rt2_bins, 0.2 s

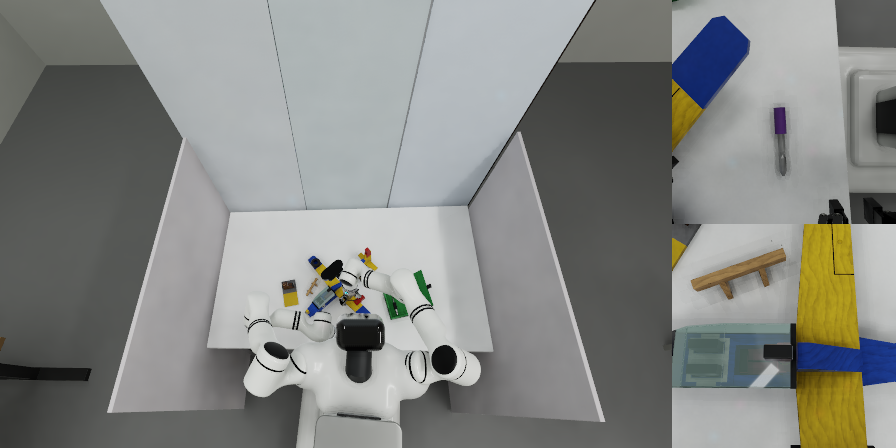R 308 13 69, 0 -1 -100, 65 -76 1, 48. L 133 85 69, -2 -5 -100, -100 3 2, 23. Camera -90 41 1522, 46 2 -89, 0 -100 -2

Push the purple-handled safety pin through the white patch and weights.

0 128 128 128 128 128 128 239 137 121 124 131 128 127 156
